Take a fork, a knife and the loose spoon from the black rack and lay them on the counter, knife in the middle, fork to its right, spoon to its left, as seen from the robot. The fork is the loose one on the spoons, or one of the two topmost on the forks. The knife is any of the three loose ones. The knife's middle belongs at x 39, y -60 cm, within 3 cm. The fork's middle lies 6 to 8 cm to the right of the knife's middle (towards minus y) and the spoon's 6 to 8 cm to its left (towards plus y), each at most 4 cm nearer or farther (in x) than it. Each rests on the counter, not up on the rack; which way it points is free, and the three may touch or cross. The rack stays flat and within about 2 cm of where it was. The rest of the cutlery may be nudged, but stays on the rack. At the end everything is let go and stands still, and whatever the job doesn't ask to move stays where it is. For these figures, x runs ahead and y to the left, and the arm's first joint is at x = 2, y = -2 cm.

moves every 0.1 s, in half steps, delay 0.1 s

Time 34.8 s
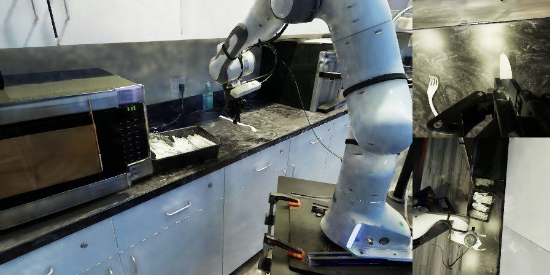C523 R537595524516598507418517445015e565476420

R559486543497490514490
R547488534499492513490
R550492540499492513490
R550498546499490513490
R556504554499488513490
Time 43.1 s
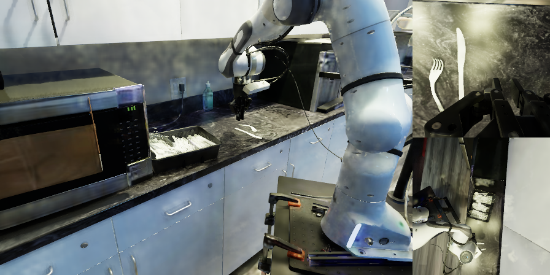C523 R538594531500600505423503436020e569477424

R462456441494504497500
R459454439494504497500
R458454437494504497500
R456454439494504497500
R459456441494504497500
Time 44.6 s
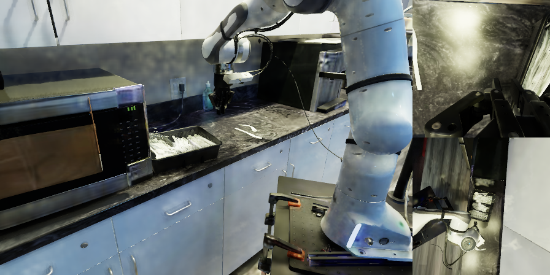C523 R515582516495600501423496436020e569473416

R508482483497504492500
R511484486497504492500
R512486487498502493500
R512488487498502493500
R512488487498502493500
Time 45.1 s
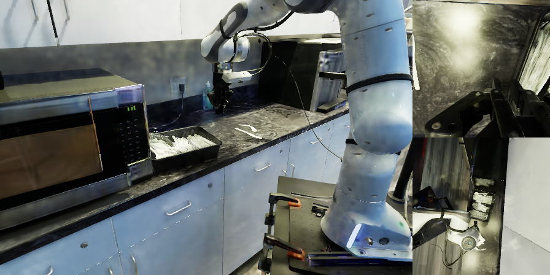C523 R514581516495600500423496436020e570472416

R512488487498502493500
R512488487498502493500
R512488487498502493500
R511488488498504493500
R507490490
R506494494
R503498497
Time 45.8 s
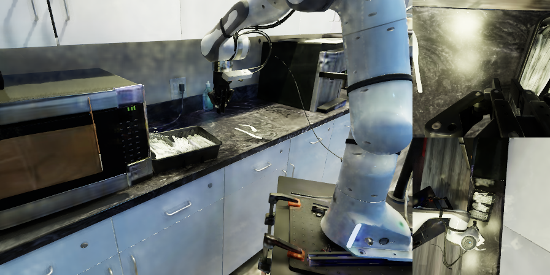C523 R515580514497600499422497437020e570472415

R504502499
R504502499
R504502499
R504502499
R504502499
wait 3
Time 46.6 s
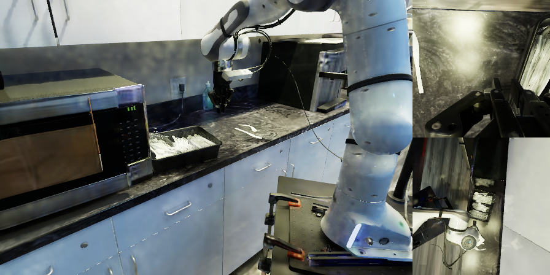C523 R516580514498600499422498438020e570472415

R491504497e497502500
R464514488500498500500e490506504
R425530475499496501500e479514513
R379548456497496503500e467526523
R342564442496496507500e455538535
R312576433495496511500e446548545
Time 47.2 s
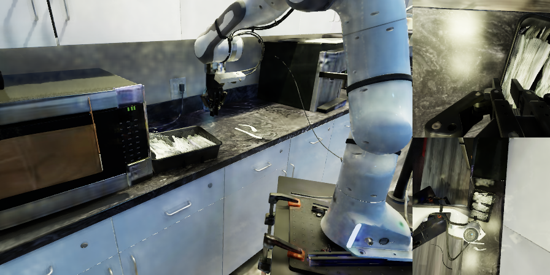C523 R503583505497600496423496436020e568473416

R295580422492498514500e445558555
R288574412489500520500e447562560
R290558407485502524500e455562562
R304540409484506526500e464560560
R327520420484506526500e473554557
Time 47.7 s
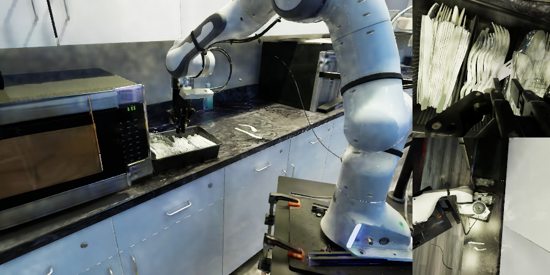C523 R466593482488599488426483435020e561480421

R359506439485508524500e480546550
R396500467488508521500e488538541
R436502494493506516500e492528531
R462506513496506510500
R475508520497504509500
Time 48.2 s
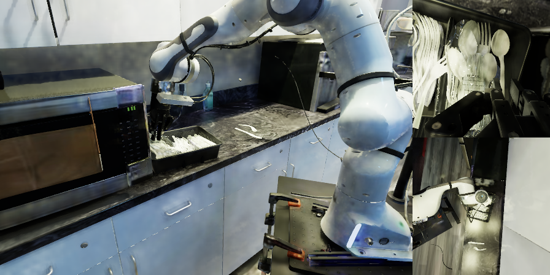C523 R450593471480596481426473438020e558484426

R478508520499504507500
R479508516499502507500
R480508515499502507500
R480508515499502507500
R480508515499502507500
R480508515499502507500
R480508515499502507500
R479508513499502507500
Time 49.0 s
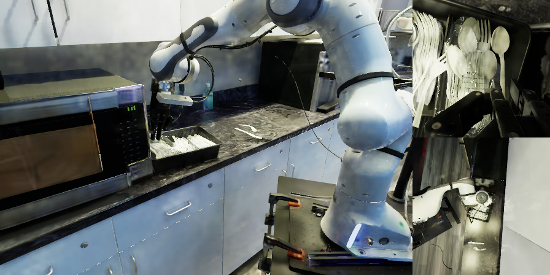C523 R450593472480596481426472439020e558485427

R482508513500502506500
R486506509
R489504506
R492502503
R493500504
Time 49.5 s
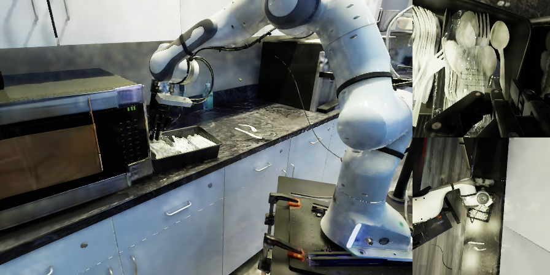C523 R448594473478596481426471440020e558486428

R493502504
R493502504
R493502504
R493502504
R493502504
R496502504
R497502503
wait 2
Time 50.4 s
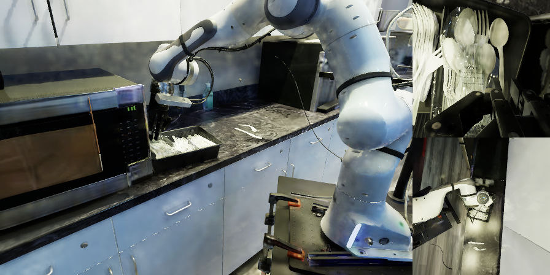C523 R447594473477596481426470440020e557487428

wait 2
R494514497
R490526496
R487534493
R487532493
R489528495
R489522495
R490518496
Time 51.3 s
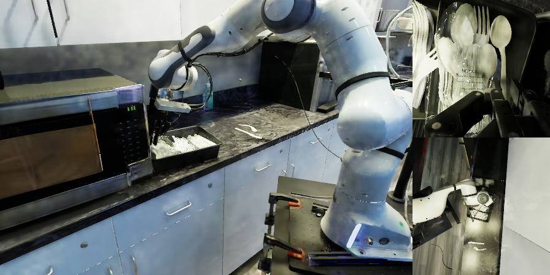C523 R446600472477595481426470440020e556489430

R491512495
R493512496
R493512496
R494512497
R494512497
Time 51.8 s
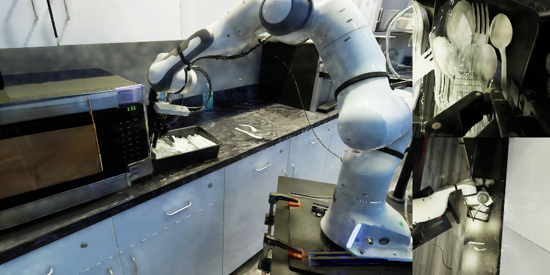C523 R445602472477595481426470439020e555490430

R494510497
R496506499
R496504499
hold
hold
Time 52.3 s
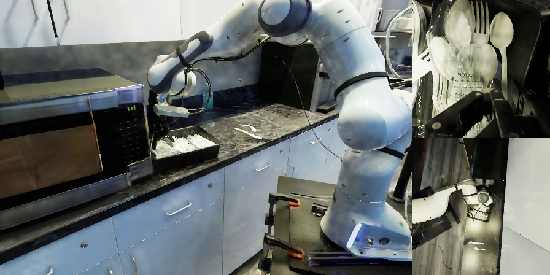C523 R445603472477595481426470439020e555491431

hold
R499500499501500499481
R499500499501500499481
R501500501501500499483
R503502503501500499493
R503502503501500499493
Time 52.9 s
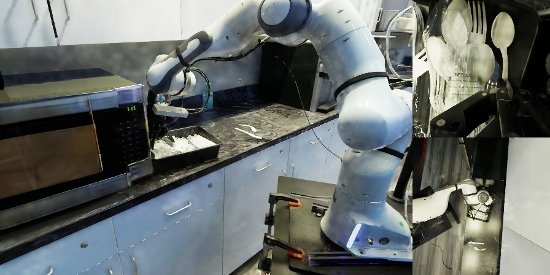C523 R444603471477595481427470439008e554491430

R503502503501500499493
R503502503
R503502503
R503502503
R503502503
R504502501
R504502501
R504502501
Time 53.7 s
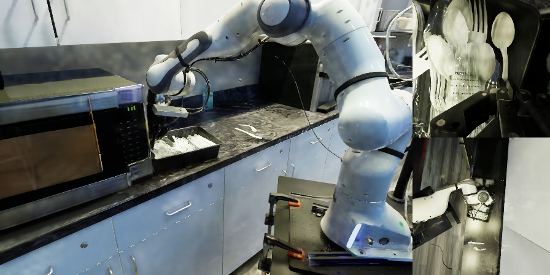C523 R444603472477596482426470439008e555490430

R504502501
R503502500
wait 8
R510476501
R516452504
R543430522500500497493
R567408534500500494493
R590420545498500493493
R601440548498498493493
R606464543499496496493
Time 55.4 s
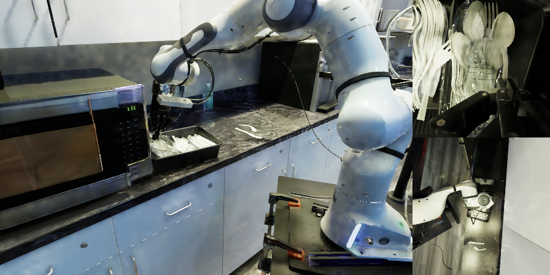C523 R452593480479596484424473441008e558487430

R582482521499494496493
R581488517497494497493
R582486515497494497493
R591482524497494497493
R577478515497494497493
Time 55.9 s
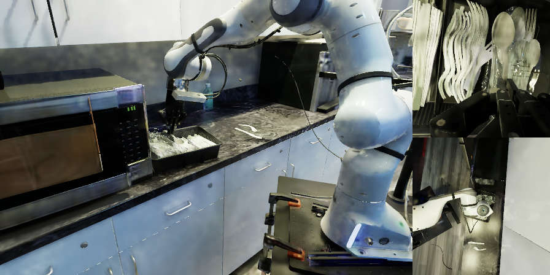C523 R465594489481597485424476440008e564484431

R580478518497494497493
R582478518497494497493
R591480524497494497493
R575480514496494499493
R577480515496494499493
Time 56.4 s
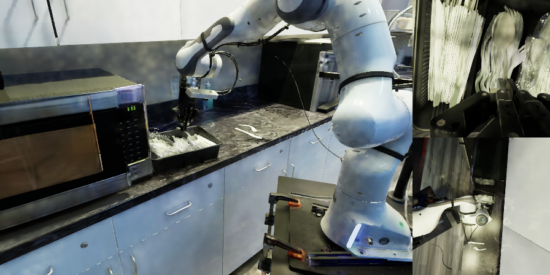C523 R478594498483598485423478440008e568482432

R578480517496494499493
R587480522496494499493
R571480513496494499493
R574480516496494499493
R575480517496494499493
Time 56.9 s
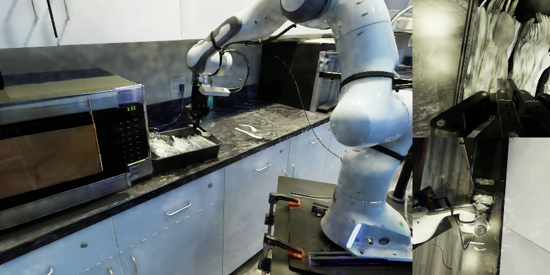C523 R490594506485598485423479440008e572481433

R584480522497494497493
R570480514499494499493
R572480517499494499493
R577482518497494497493
R587482525497494497493
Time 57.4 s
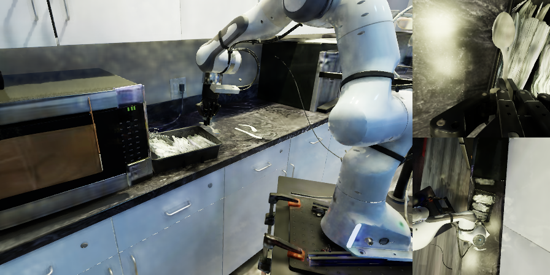C523 R502594513486598486422481440008e576481434

R570482517497494497493
R571482521497494497493
R574480524497492497493
R581480531499492496493
R566478524499492499493
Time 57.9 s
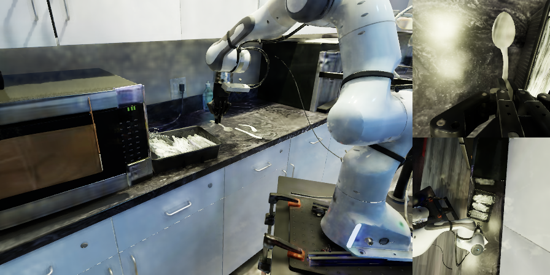C523 R515594521489598486422482441008e579481436

R567480528499494499493
R568482530497494497493
R576482537497492497493
R559484529497492497493
R560494533497492497493
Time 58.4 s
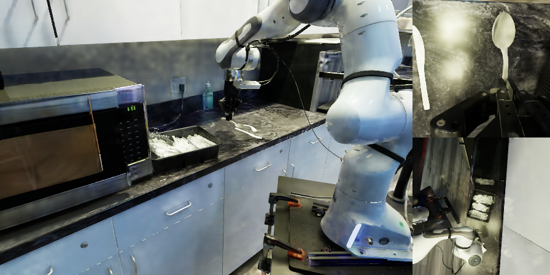C523 R528593528491599487421485440008e582481437

R562504537497494497493
R570512542497494497493
R553510534496494499493
R544532529497494500493
R533552523496492501493
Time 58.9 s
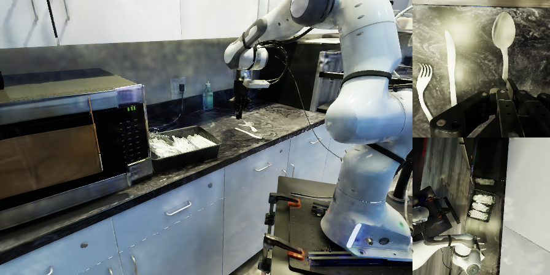C523 R540596535493599487421487441008e584484440

R527564521497492500493
R520556519499492501493
R509554520500494503493
R502546516501494504493
R497538514501494504493
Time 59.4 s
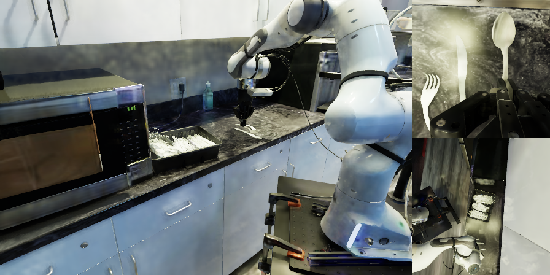C523 R544607536494599485421486440008e584488445

R497532511501494504493
R497526511503494503493
R497518511503494503493
R497516511503496503493
R497514511501496504493
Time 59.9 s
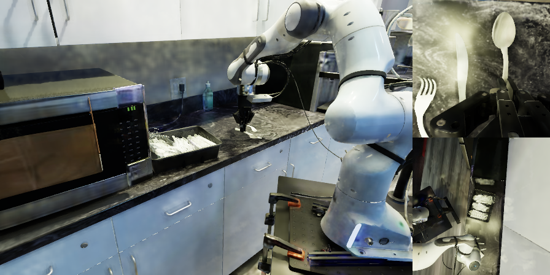C523 R544613537495599485421486440008e584491447

R497514511501496504493
R497510511501496504493
R496508510504496504493
R497508509504496504493
R497504509503494503493
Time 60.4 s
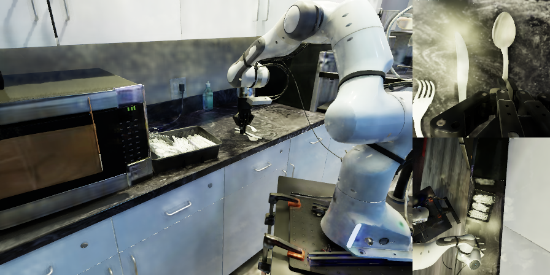C523 R544615537494599485421486440008e584492448

R499502504501494504493
R499498504501494504493
R497496506501496504493
R497496506501496504493
R497496506501496504493
R497496506501496504493
R497496506501496504493
R497496506501496504493
R497496506
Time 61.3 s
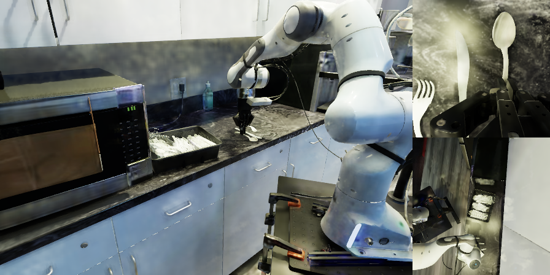C523 R544616537494599485422486439008e584493448

R496496504
R496498501
R493498499
R493500499
R493500499
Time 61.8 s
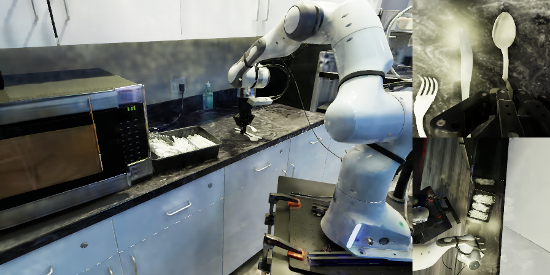C523 R545616538494599486423486438008e584493449

R493500499500500503514
R494500497500500503513
R494500497500500503513
R494500497
R493500496
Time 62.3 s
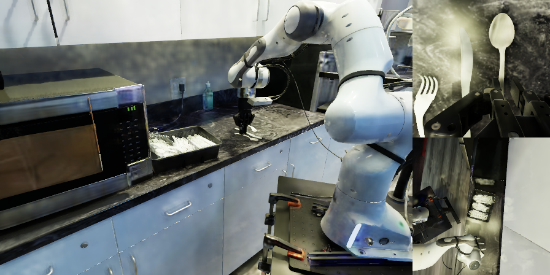C523 R545616538494599486423486438021e584493449

R493500496
R494500494
R494500494
R496500496
R496500496
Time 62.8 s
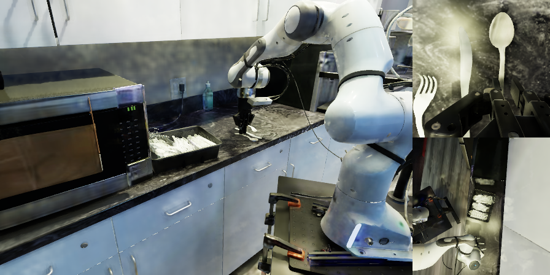C523 R544615538493599486423486438021e584492448

R496500496
R497472497
R499444501
R497406494499500501512
R495374482497500500512
R495364468496500499509
R494368461
R496408460493502499500
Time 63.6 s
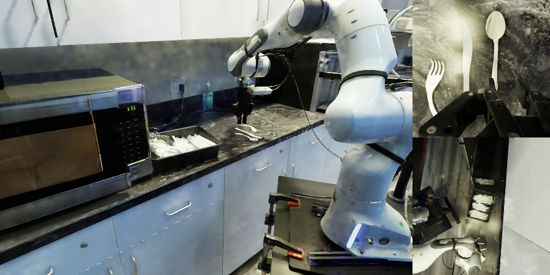C523 R543598540493599489424487437032e585487445

R499448463493504499500
R501480467493504499500
R502496469493506499500
R502498472493506499500
R501494473493506499500
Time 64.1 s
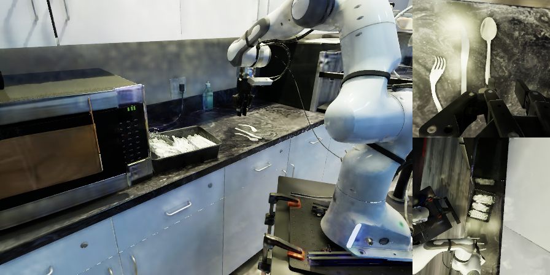C523 R542593539493599488424487436032e586484441

R501492476494506500500
R501492476494506500500
R501492476494506500500
R501492476494506500500
R501492476494506500500
R502492477494504500500
R502490480
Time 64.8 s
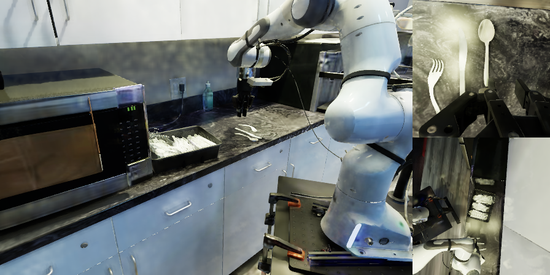C523 R542593537493599487423486438032e586484441

R501490487
R503492491
R501496493
R503496494
R503496494
R501496496
R501496496
R501496496
R501496496
R501496496
R501496496
R501498496
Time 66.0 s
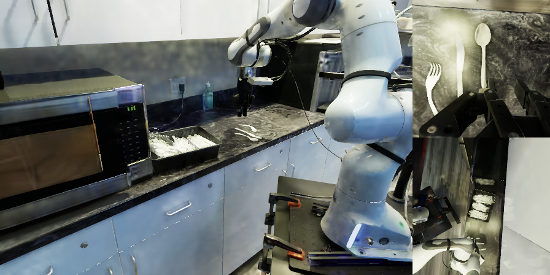C523 R542592536492599486423485438032e586483440

hold
hold
hold
hold
hold
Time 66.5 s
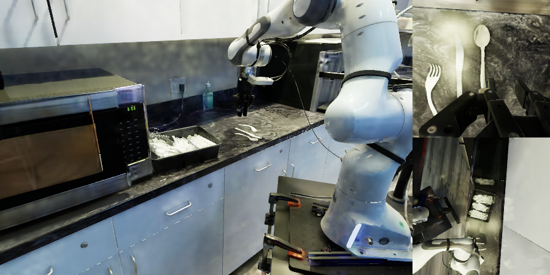C523 R542592535493599486423485438032e586482440

hold
hold
hold
hold
hold
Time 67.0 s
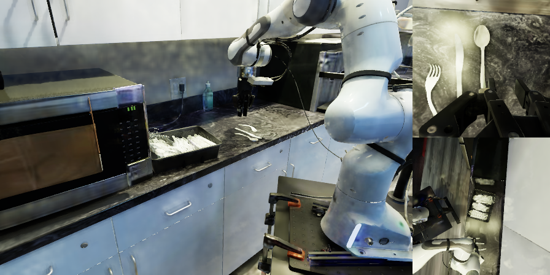C523 R542592535493599486423485438032e586482440

hold
hold
hold
hold
hold
